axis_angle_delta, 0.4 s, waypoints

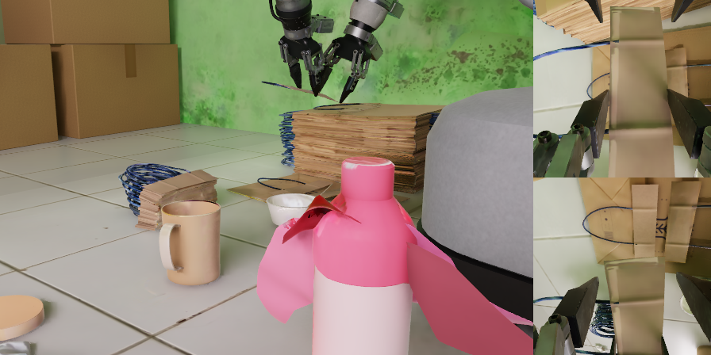R 484 -67 217, 23 33 -92, -96 -7 -27, 66. L 476 9 233, 26 -44 -86, -97 -7 -25, 47. Camera -418 817 325, 77 -60 -23, -62 -79 0

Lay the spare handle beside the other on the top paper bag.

right position: 0.2 0.0 -0.5; rotation: -0.22 -0.05 -0.97 0.2; gripper: 6.6
left rotation: 0.44 -0.76 0.47 0.1; gripper: 3.2
